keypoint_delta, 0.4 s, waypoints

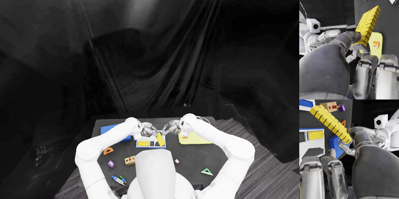R 76 966 510, -69 54 -48, -3 -69 -72, 50, tips -51 -67 201, -48 -127 200, -22 -77 99, -3 -78 93, 16 -85 82. L 26 977 503, 72 49 -50, 2 69 72, 8, tips -44 82 193, -45 99 191, -28 75 100, -8 77 94, 9 86 86. Camera 1231, -2 75 66, 100 3 0

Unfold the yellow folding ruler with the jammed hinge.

R490512492496481483499514517t506488497i505514497 L500500500500494494501506506i500500500r500500500
